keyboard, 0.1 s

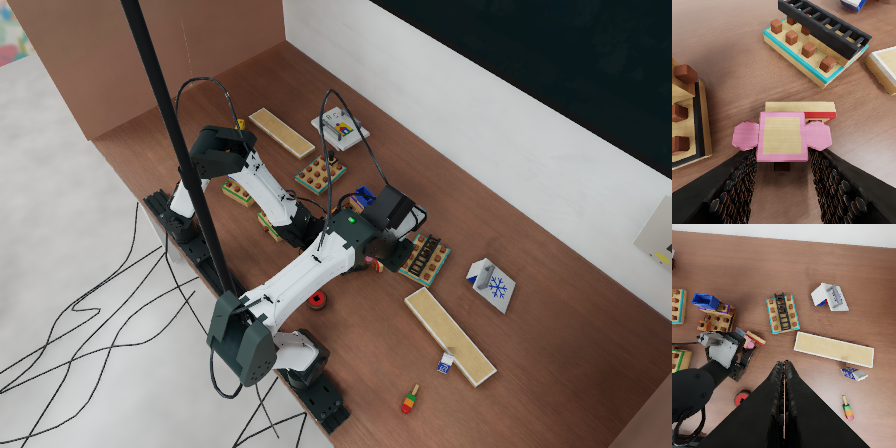R 130 835 540, 40 82 41, 71 0 -70, 0. L 67 1052 654, 68 71 18, 27 0 -96, 51. Camera 1070, 0 81 59, 100 0 0

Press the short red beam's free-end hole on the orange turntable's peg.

L> x40
